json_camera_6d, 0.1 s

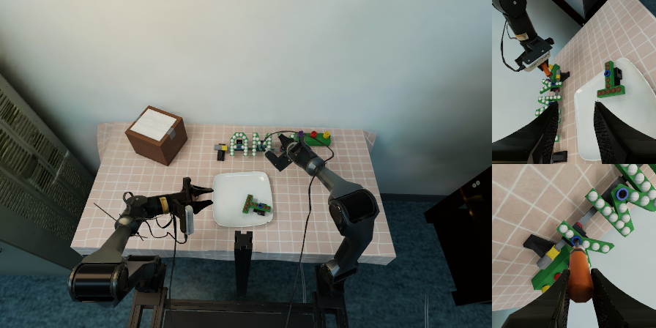R 171 -58 1065, 2 -12 99, -67 -73 -7, 20. L -120 105 895, 87 -13 48, -3 95 30, 34. Camera 1019, 2 -54 -84
{"right": {"position": [0.171, -0.058, 1.065], "rotation": [-0.738, 0.667, 0.099, -0.674, -0.735, -0.074], "gripper": 0.020}, "left": {"position": [-0.120, 0.105, 0.895], "rotation": [0.500, 0.276, -0.821, -0.029, 0.953, 0.302], "gripper": 0.034}}

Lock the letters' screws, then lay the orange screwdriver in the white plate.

{"right": {"position": [0.172, -0.058, 1.067], "rotation": [-0.731, 0.675, 0.099, -0.682, -0.727, -0.074], "gripper": 0.000}, "left": {"position": [-0.120, 0.105, 0.895], "rotation": [0.501, 0.273, -0.821, -0.027, 0.953, 0.301], "gripper": 0.035}}
